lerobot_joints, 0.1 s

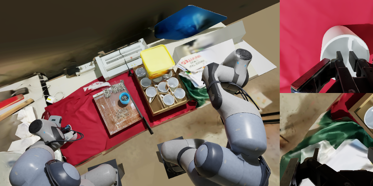R joints -15 -23 -28 -138 -13 117 4, 300 -560 280, 0 -1 -100, 64 77 -1, 88. L joints 8 -8 22 -161 7 153 0, 325 423 79, -1 0 -100, -39 92 1, 20. Camera 61 -20 1200, 33 -11 -94, -31 -95 0
{"right_j1.pos": -14.9, "right_j2.pos": -23.4, "right_j3.pos": -28.5, "right_j4.pos": -138.2, "right_j5.pos": -12.7, "right_j6.pos": 117.5, "right_j7.pos": 4.2, "right_grip.pos": 100, "left_j1.pos": 7.6, "left_j2.pos": -8.2, "left_j3.pos": 21.9, "left_j4.pos": -161.3, "left_j5.pos": 7.4, "left_j6.pos": 153.4, "left_j7.pos": -0.1, "left_grip.pos": 23}

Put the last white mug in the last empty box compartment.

{"right_j1.pos": -14.9, "right_j2.pos": -23.4, "right_j3.pos": -28.5, "right_j4.pos": -138.2, "right_j5.pos": -12.7, "right_j6.pos": 117.5, "right_j7.pos": 4.2, "right_grip.pos": 100, "left_j1.pos": 6.9, "left_j2.pos": -7.1, "left_j3.pos": 22.1, "left_j4.pos": -162.5, "left_j5.pos": 5.8, "left_j6.pos": 156.6, "left_j7.pos": 0.9, "left_grip.pos": 23}
